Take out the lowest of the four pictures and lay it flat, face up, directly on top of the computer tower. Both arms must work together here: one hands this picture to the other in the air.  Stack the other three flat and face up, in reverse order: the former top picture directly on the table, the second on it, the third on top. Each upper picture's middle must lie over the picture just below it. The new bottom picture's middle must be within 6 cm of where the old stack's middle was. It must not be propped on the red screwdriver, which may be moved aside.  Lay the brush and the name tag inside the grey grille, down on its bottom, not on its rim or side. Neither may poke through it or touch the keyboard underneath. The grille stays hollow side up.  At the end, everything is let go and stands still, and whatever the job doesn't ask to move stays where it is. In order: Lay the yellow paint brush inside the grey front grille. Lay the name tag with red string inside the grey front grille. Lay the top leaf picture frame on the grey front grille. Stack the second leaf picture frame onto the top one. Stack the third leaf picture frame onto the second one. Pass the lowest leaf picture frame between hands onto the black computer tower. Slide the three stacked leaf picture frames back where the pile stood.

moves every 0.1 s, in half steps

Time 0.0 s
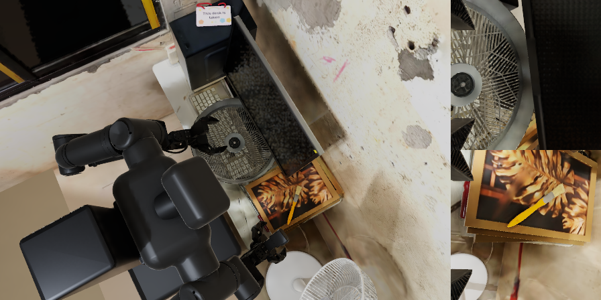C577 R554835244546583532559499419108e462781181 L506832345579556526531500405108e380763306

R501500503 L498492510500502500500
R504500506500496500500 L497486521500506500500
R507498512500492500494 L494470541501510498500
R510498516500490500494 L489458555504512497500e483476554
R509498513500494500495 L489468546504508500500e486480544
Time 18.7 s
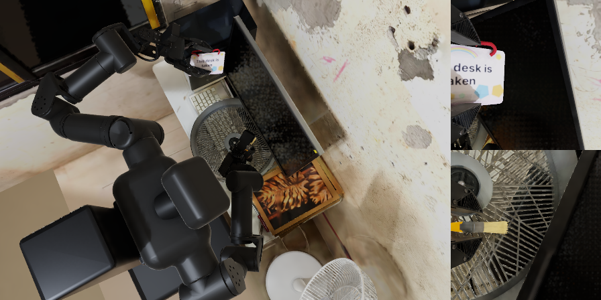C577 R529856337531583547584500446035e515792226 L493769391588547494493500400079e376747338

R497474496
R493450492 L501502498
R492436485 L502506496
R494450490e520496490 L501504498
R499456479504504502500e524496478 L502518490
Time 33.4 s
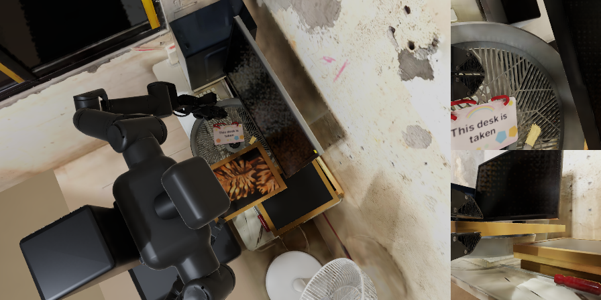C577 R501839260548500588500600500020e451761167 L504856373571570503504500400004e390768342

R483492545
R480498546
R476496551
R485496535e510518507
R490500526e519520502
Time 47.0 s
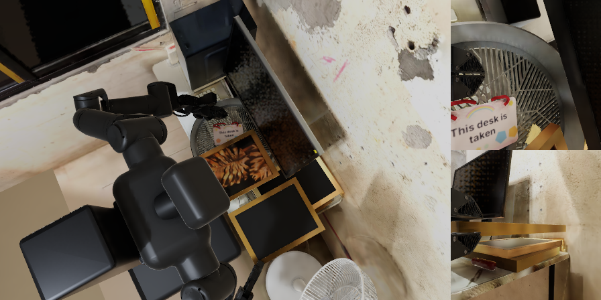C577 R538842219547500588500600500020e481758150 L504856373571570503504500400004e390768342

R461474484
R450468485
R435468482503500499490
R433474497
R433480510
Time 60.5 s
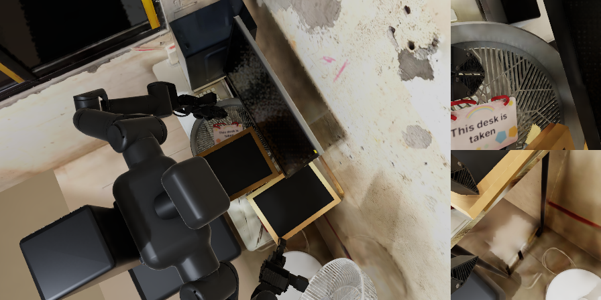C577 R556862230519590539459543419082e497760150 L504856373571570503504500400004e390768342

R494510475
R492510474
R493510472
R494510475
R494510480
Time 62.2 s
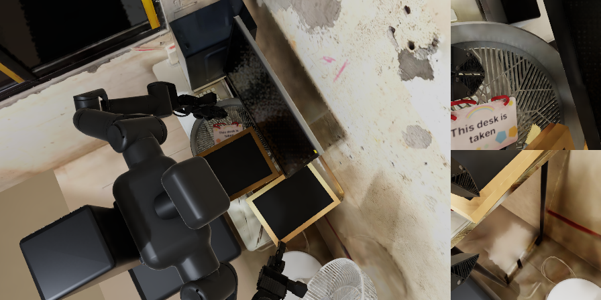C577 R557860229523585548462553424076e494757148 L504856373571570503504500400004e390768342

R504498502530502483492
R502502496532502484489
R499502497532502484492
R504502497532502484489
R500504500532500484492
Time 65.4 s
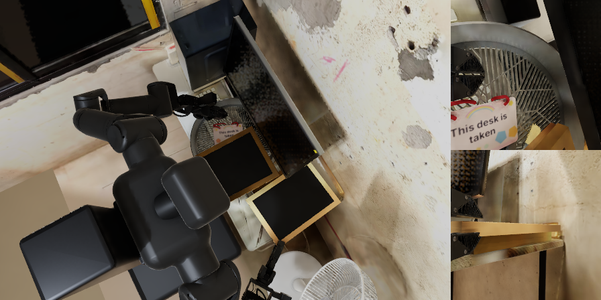C577 R561857237545500589499600500020e494779167 L504856373571570503504500400004e390768342

R490492475500504500490
R484488464500508500490
R471480453500510500490
R461472446501510498490
R470478461501506498490
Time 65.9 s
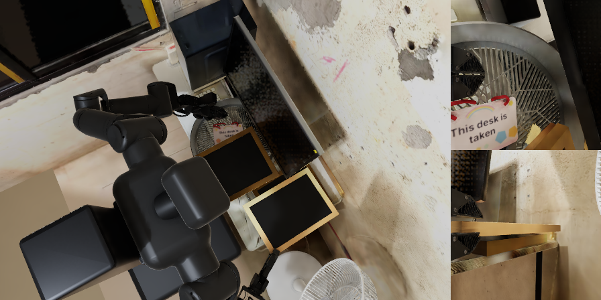C577 R555854228550501586499600499020e486774161 L504856373571570503504500400004e390768342

R458468462503506499490
R445448458503506499490
R424438451
R417434452
R418430454e437424470
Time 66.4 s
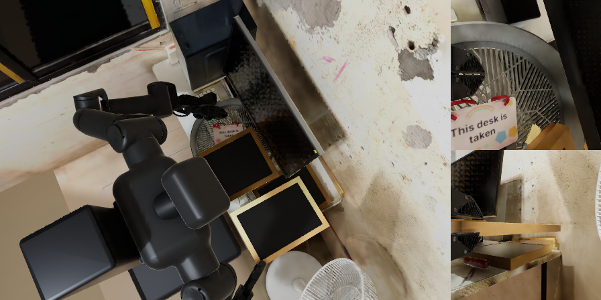C577 R538841218553500585499600500020e474760153 L504856373571570503504500400004e390768342

R417432456501500498490e438426477
R423446470
R429460486
R442468497
R446476512
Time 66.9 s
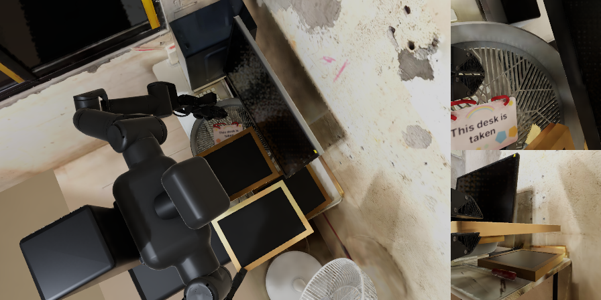C577 R521831214553500585500600500020e462747151 L504856373571570503504500400004e390768342

R444484529
R447486532
R453492542
R459494554
R457494562
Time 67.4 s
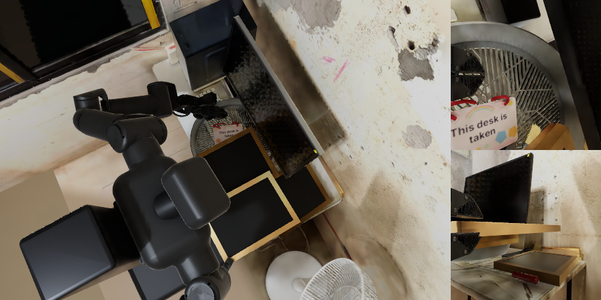C577 R508830224552500585500600500020e454745155 L504856373571570503504500400004e390768342

R462494562e459506531
R465496565e460508532
R468494567
R484494543
R484494543
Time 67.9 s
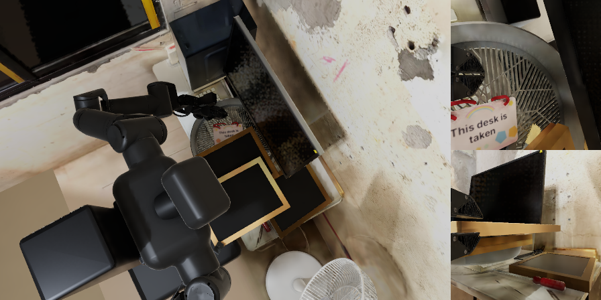C577 R500830238553500585500600500020e447747161 L504856373571570503504500400004e390768342

R476496555
R467494570
R484494543e500510504
R484494543e505512503
R476498551
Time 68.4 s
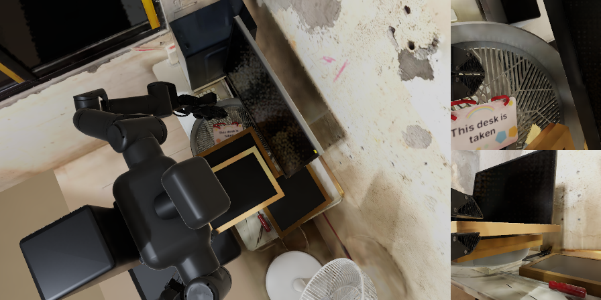C577 R494830250553500585500600500020e444749164 L504856373571570503504500400004e390768342

R471498557
R485498535
R489500528e509514500
R488504525e515518496
R484502528
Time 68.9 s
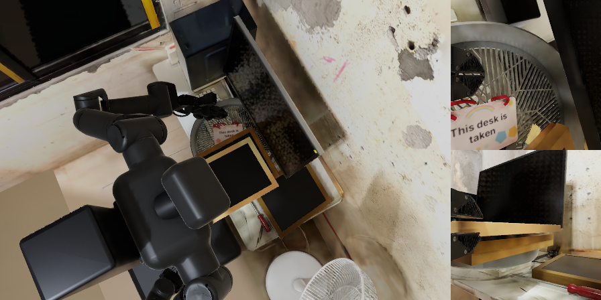C577 R489831258553500585500600500020e444752167 L504856373571570503504500400004e390768342

R490502522
R494502517
R497504512e513514495
R498504510e520516492
R496504509
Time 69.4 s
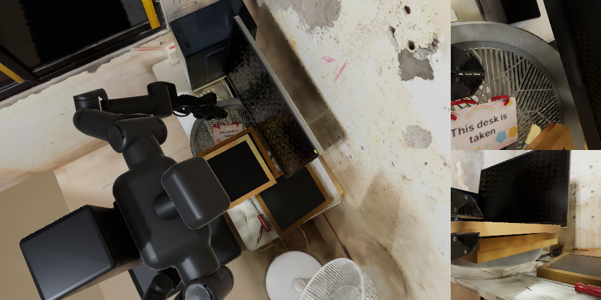C577 R488833261553500585500600500020e445755167 L504856373571570503504500400004e390768342

R498504510
R499502506
R500500504
R500502504e517510493
R501502503500500500524e517510493
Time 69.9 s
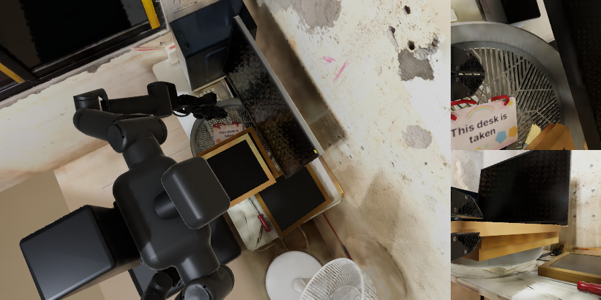C577 R487834262553500584500600500020e446757168 L504856373571570503504500400004e390768342

R498500504500498500524
R499498502500498500521
R500500500500500500509
hold
hold
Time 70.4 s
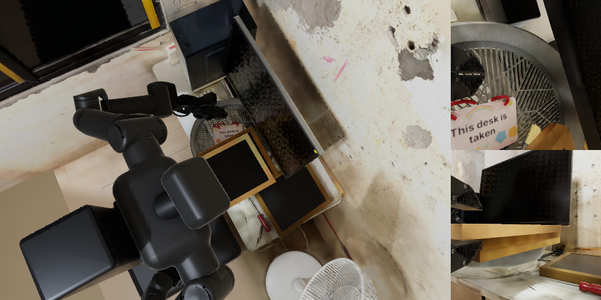C577 R487834263553500585500600501043e447757166 L504856373571570503504500400004e390768342

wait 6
R493500486
R487500472
R476490453498494499500
R472478442497490501500
R484468468497488501500
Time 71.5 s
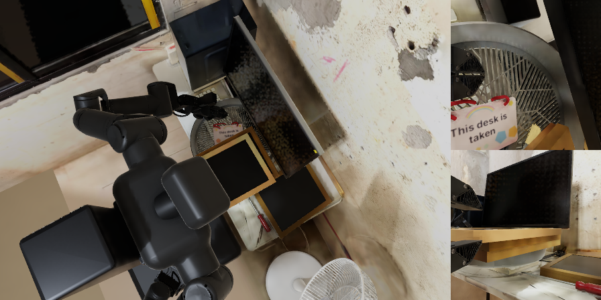C577 R483831255549500587500600500043e449753162 L504856373571570503504500400004e390768342

R496462498497486501500
R511474523500492500500
R515490529
R514496527
R512494526
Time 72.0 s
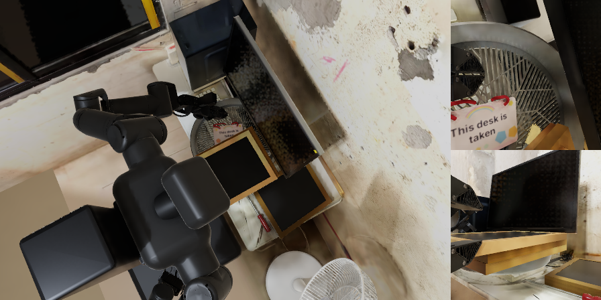C577 R485827259546501589499600500043e451751159 L504856373571570503504500400004e390768342

R511498523
R510496520
R507498517
R507498514
R506498512
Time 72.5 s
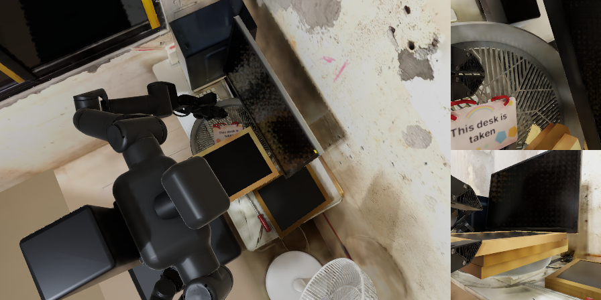C577 R487827263546501589499600500043e451752160 L504856373571570503504500400004e390768342

R504498511
R503498512
R505496513
R504496511
R504498506
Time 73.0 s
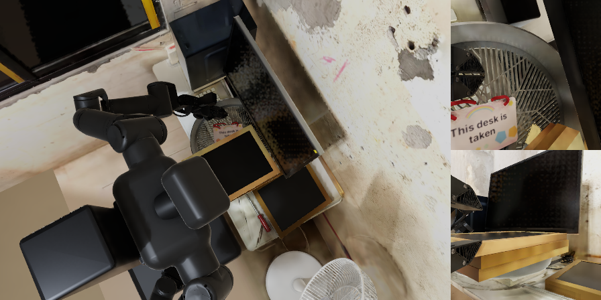C577 R488827265546500589500600500043e451753160 L504856373571570503504500400004e390768342

hold
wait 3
R502500490
R503502479497500501500
R519512460495500502500
R536520448492502503500
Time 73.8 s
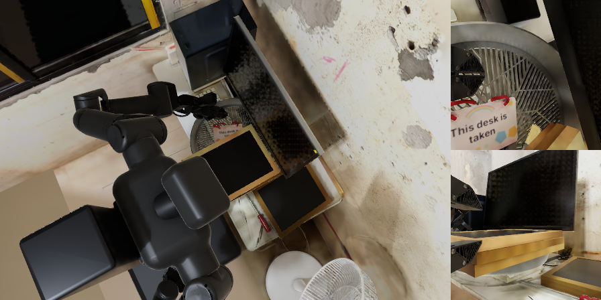C577 R491828260546503589498600498043e453752158 L504856373571570503504500400004e390768342

R551524449489502504500
R554526457488502506500
R555526460489504504500
R557528463488504506500e517494488
R561528469486502507500
